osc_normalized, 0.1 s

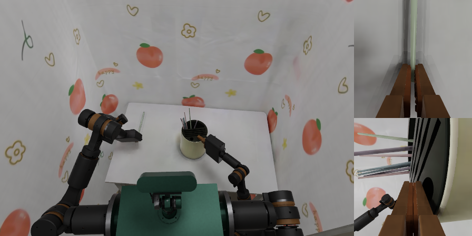R 421 -153 206, 74 65 -16, -12 -11 -99, 0. L 516 227 21, 22 -27 -94, -11 -96 26, 2. Camera -144 -33 1207, 57 0 -82, -2 -100 -2

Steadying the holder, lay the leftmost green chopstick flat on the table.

[0.000, 0.000, 0.000, 0.000, 0.000, 0.000, 1.00, -0.001, -0.002, -0.005, 0.000, 0.000, 0.000, 0.52]
